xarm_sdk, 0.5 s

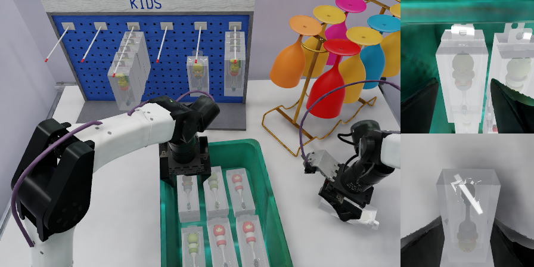R 256 -318 28, 10 21 -97, 87 -49 -2, 48. L 307 69 69, 23 3 -97, 11 -99 -1, 66. Camera -122 -4 751, 65 5 -76, 2 -100 -4
right.set_servo_cartesian([255.6, -317.6, 28.3, -179.0, -13.7, 60.3])
right.set_gripper_position(455)
left.set_servo_cartesian([307.5, 69.3, 68.7, -179.5, -13.5, 5.9])
left.set_gripper_position(621)

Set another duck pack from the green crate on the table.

right.set_gripper_position(328)
left.set_servo_cartesian([304.5, 71.3, 55.9, -179.2, -13.1, 5.4])
left.set_gripper_position(618)
